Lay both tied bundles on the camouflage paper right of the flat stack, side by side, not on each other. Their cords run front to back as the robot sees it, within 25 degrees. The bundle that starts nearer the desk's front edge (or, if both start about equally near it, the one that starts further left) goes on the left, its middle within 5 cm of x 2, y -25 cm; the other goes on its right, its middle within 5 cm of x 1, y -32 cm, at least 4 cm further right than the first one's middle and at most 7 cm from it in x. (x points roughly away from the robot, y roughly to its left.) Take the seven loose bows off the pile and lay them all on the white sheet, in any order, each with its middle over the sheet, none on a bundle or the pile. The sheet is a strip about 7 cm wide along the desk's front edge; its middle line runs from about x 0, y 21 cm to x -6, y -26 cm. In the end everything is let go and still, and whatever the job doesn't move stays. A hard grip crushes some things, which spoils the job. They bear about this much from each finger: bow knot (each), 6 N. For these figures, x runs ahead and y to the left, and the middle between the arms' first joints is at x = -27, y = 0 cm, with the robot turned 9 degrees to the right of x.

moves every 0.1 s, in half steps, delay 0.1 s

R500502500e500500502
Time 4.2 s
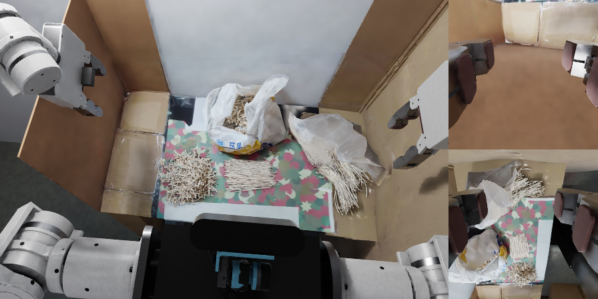C568 R618718342502600501491501400101e592598262 L412717381500595531491531405102e358609288

R496504502500494500500e496502504 L506498499
R496512504498486498500e495502510 L506498499
R496520504498482498500e493504517
R496528504496476498500e492506521
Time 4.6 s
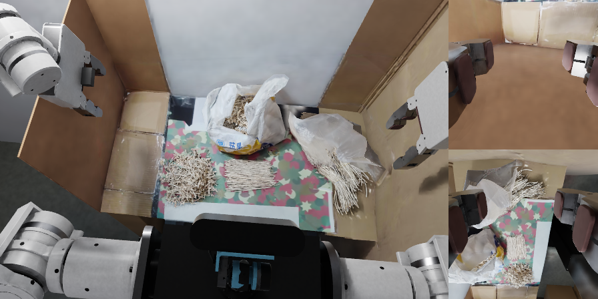C568 R618721343502600500500500400101e592599264 L412717381500595531491531405102e358609288

R496534504494472499500e490508527
R496540504494468499500e488508529
R496544504494464497500e486510529
R494550503492460497500e485512533
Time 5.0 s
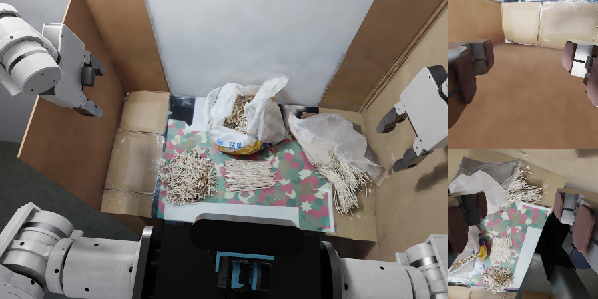C568 R618729343505600497523496403101e590600270 L412717382500595531491531405102e358609288

R492554501490456499500e485514537
R494558499490454499500e485516537
R496562496490452501500e483516538
R493564493488450501500e481518540
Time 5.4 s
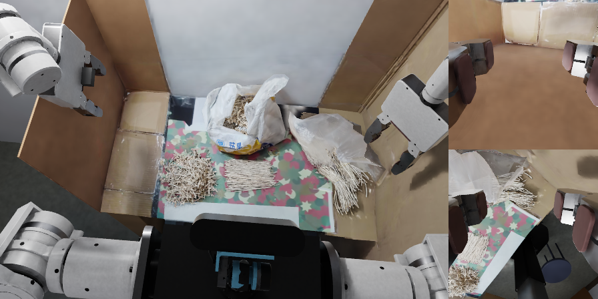C568 R617743343508599491559488420101e587604279 L412717382500595531491531405102e358609288

R493566491488448501500e481520540
R493566489488448501500e481522538
R495566484486448503500e481524540
R494566482486448503500e483526540
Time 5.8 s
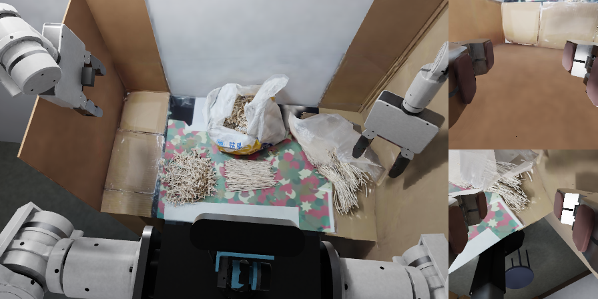C568 R617757340511598485586483451101e584609287 L412717382500595531491531405102e358609288

R494566480486450503500e483524538
R492564479486450505500e483526536
R494562476486452505500e483526534
R494558474486454505500e485526531
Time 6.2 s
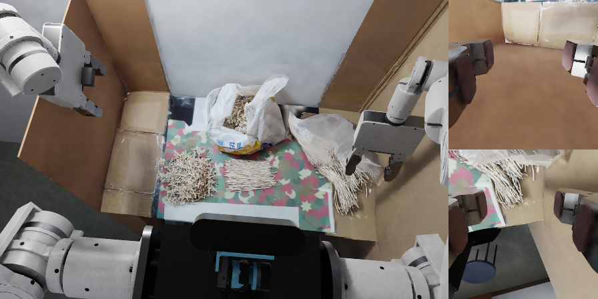C568 R616769336514597481597483483101e581613294 L412717382500595531491531405102e358609288

R494554476486456505500e484526529
R494550476487458507500e484526527
R496546476489462507500e486524525
R496540476490468505500e488520519
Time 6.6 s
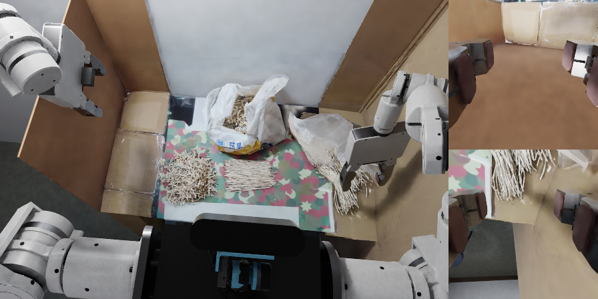C568 R615780331516596476598487516101e579618300 L412717382500595531491531405102e358609288

R496534480490472505500e489518517
R494528482490474505500e491518517
R497522486492480505500e493514513
R495516492496486502500e495508506
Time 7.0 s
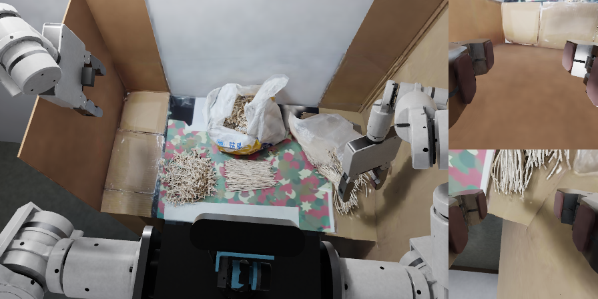C568 R615786327518595473594492534101e577621303 L412717382500595531491531405102e358609288

R498510496498492500500e494504503
R496504498e496502500
R498500500
hold
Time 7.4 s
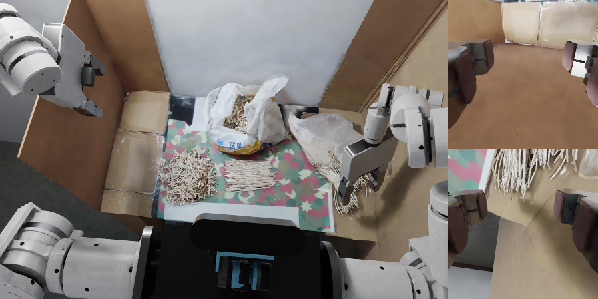C568 R615787327519594473592493537101e577622304 L412717382500595531491531405102e358609288

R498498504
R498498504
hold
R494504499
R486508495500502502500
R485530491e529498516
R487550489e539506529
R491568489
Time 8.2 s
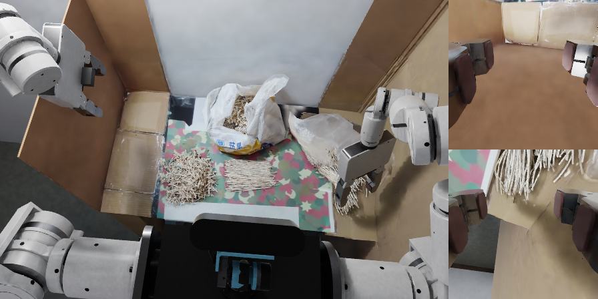C568 R613793326518595473593493537101e579624307 L412717382500595531491531405102e358609288

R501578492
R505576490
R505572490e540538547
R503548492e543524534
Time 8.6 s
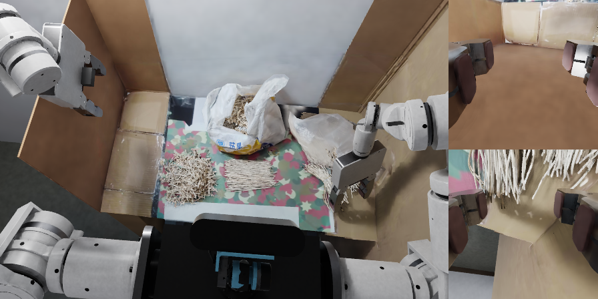C568 R613808324518595473593493537101e584630315 L412717382500595531491531405102e358609288

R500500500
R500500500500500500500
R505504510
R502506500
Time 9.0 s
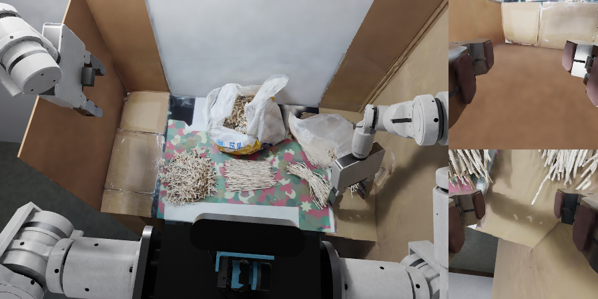C568 R614809325518595474592492537101e587630317 L412717382500595531491531405102e358609288

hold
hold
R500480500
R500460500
